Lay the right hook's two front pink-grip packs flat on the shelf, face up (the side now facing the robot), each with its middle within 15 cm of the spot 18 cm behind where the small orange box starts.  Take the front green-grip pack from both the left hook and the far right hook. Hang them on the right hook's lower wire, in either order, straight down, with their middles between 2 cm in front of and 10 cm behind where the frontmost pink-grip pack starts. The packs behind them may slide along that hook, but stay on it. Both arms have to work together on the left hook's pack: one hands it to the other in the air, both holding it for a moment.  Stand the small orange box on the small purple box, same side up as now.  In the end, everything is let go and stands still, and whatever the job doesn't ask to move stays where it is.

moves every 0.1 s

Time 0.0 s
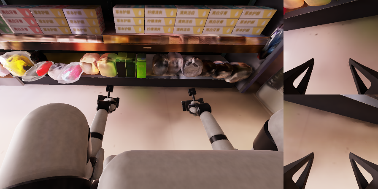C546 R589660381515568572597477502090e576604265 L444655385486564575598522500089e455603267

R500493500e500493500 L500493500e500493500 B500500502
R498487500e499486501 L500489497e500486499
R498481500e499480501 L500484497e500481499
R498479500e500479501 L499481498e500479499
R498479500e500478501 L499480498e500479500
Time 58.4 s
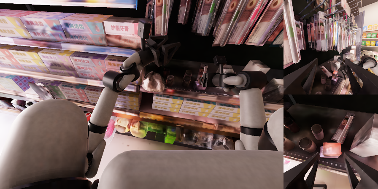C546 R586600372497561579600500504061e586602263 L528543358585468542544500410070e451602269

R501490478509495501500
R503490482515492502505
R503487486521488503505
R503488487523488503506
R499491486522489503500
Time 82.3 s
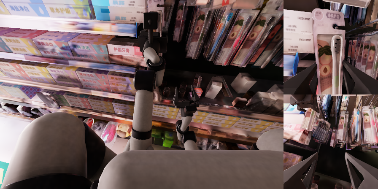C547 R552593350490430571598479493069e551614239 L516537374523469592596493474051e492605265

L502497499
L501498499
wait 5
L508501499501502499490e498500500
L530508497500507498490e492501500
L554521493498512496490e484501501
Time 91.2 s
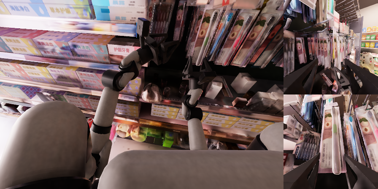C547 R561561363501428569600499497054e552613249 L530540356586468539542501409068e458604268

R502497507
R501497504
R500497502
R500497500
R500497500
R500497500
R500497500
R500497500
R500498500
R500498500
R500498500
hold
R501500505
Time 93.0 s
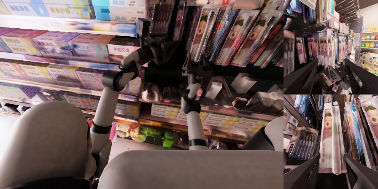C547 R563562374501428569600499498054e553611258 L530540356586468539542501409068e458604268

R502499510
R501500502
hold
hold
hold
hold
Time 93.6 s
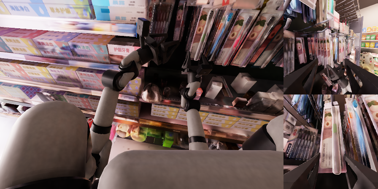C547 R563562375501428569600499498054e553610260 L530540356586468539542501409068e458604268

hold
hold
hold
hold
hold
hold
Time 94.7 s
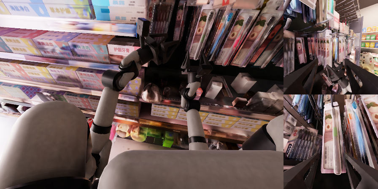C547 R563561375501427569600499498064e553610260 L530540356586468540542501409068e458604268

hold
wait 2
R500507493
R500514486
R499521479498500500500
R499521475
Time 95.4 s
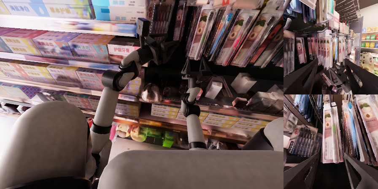C547 R564567370502428570600500496064e553611254 L530540356586468540542501409068e458604268

R496521468497497499506
R495524465496496500506
R495527462495496500500
R494529462494495500500
R496516475497497500500
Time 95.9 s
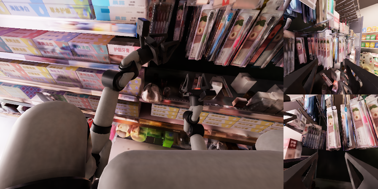C547 R563580353498434575600500502069e554614236 L530540356586468539542501409068e458604268

R497505490
R498495499
R498494499
R498494499
R498494499
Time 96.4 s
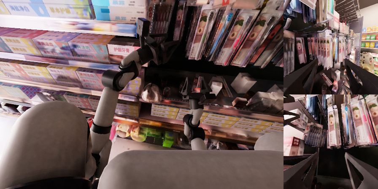C547 R562581352497434575600500503069e555614233 L530540356586468540542501409068e458604268

R499496500
R499498500
hold
hold
hold
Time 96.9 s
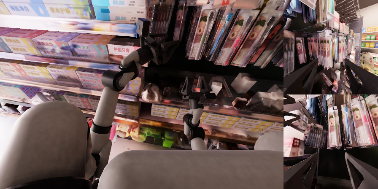C547 R562580352497434575600500504069e555614234 L530540356586468540542501409068e458604268

hold
hold
hold
hold
hold
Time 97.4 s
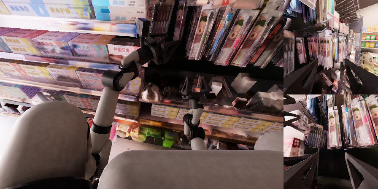C547 R562580352497434575600499504069e555614234 L530540356586468540542501409068e458604268

hold
hold
hold
hold
hold
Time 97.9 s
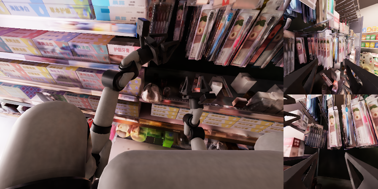C547 R562580352497434575600499504069e555614234 L530540356586468540542501409068e458604268

done
